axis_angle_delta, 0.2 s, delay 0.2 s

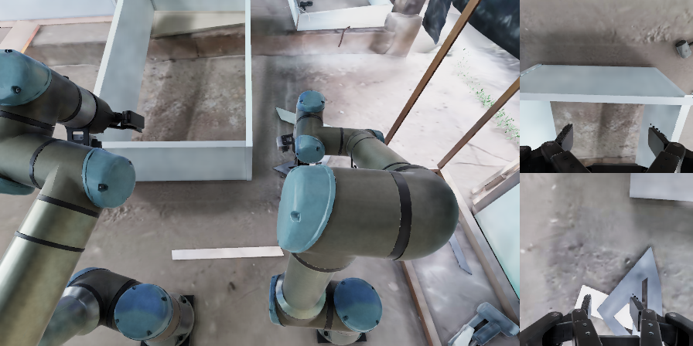R 473 -175 100, -1 1 -100, 99 11 0, 49. L 377 306 428, 50 0 -86, 0 100 -1, 88. Camera -105 -18 936, 56 -2 -83, -3 -100 0

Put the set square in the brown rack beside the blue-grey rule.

right position: 7.0 -6.2 1.5; rotation: -0.61 -0.02 -0.79 0.1; gripper: 4.9
